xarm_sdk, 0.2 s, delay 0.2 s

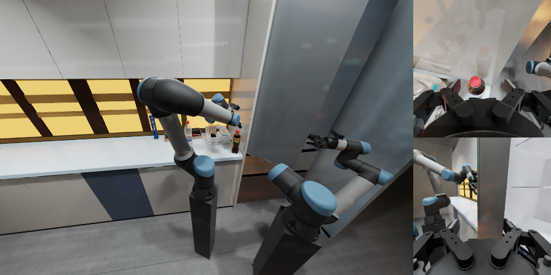R 443 -296 262, 1 100 0, 100 -1 0, 85. L 451 157 285, 43 -48 -76, -74 -67 1, 85. Camera -460 52 666, 81 32 -49, 37 -93 0
right.set_servo_cartesian([442.9, -295.9, 261.6, 147.4, -89.7, 121.9])
right.set_gripper_position(849)
left.set_servo_cartesian([451.2, 157.5, 285.1, 179.5, -40.3, -47.3])
left.set_gripper_position(848)

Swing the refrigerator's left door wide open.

right.set_servo_cartesian([414.7, -293.6, 259.0, 240.2, -89.9, 29.2])
right.set_gripper_position(846)
left.set_servo_cartesian([451.2, 157.5, 284.9, 179.5, -40.2, -47.2])
left.set_gripper_position(845)
